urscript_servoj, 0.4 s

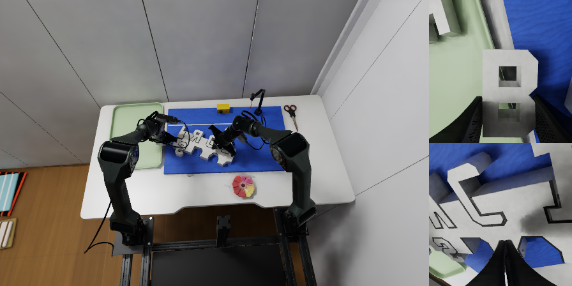R joints 28 119 -75 37 40 49, 339 -17 75, 6 49 -87, -71 -59 -38, 0. L joints -14 113 -67 15 34 -11, 401 231 59, 28 7 -96, -24 -96 -14, 40. Camera -169 14 1057, 47 -3 -88, -6 -100 0
servoj([0.4911, 2.0843, -1.3012, 0.6524, 0.7048, 0.8487]) # right
rq_move(255) # right
servoj([-0.2472, 1.9783, -1.1681, 0.2543, 0.5868, -0.1998]) # left
rq_move(152) # left

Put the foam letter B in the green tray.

servoj([-0.2451, 1.9200, -1.1984, 0.2157, 0.6565, -0.1654]) # left
rq_move(207) # left
